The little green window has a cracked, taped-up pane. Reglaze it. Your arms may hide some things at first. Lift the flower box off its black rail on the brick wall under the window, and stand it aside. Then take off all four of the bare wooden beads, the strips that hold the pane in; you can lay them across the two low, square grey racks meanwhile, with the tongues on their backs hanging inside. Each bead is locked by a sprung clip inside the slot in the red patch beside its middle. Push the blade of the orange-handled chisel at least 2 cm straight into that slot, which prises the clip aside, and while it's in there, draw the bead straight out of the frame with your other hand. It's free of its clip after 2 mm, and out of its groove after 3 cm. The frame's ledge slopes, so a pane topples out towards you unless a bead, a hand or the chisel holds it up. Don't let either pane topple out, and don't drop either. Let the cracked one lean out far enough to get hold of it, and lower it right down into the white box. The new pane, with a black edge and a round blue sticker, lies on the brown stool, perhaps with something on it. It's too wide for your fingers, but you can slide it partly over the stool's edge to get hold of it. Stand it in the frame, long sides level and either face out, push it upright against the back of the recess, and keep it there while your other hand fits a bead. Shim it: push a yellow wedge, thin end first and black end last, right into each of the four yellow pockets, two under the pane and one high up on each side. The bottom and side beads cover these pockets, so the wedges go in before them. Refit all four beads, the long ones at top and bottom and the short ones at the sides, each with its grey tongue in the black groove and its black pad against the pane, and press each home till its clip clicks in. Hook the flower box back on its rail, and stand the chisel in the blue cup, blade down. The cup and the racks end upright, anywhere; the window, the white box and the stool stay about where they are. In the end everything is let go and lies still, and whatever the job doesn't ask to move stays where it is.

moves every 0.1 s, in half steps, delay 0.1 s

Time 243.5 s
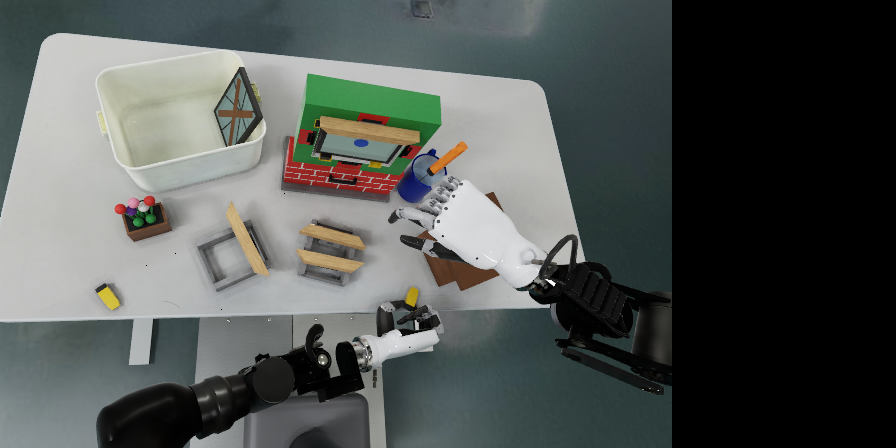C568 R548621292425566493437431536034e652588242 L575684276528562573593500464016e472638231

hold
hold
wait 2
L498470502
L498440504
L478430537500490498490
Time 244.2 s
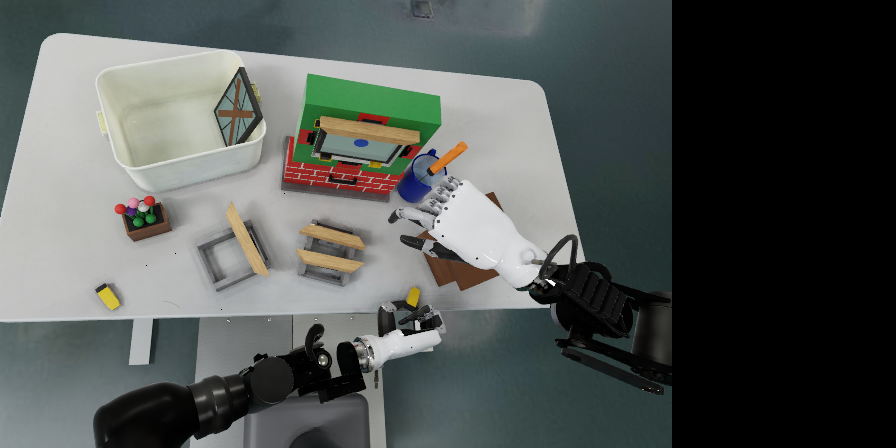C568 R548621292425566493437431536034e652588242 L575681276528563572593500464016e470638231

L459440564500482498490
L455458568500484500490
L461470560500486500490e488498495
L466474555500488500490e494504490
L468478545498490500490
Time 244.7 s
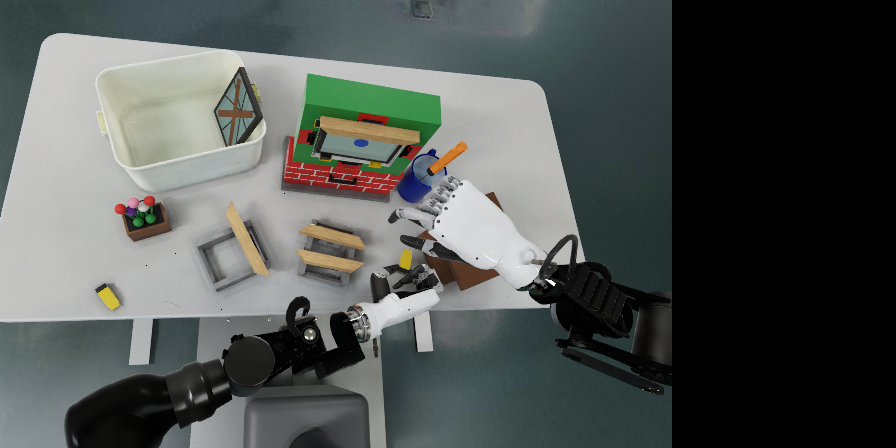C568 R548621292425566493437431536034e652588242 L566668291519563575597499476016e465635233

L466476551498488500490
L464474554500488500490
L464472554500488500490e500502498
L464472554500486500490e506506494
L470478545498488500490
